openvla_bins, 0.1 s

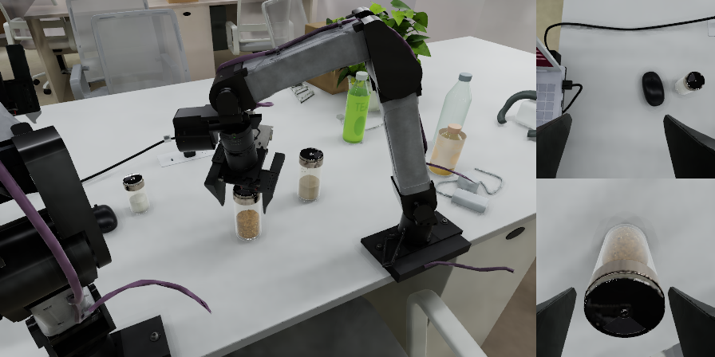R -49 47 737, 9 58 81, 96 15 -21, 87. L -418 -91 561, -37 2 93, 90 -26 36, 87. Camera 560, -1 -82 -58

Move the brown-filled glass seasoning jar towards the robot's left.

128 128 128 128 128 128 255 128 128 128 128 128 128 255
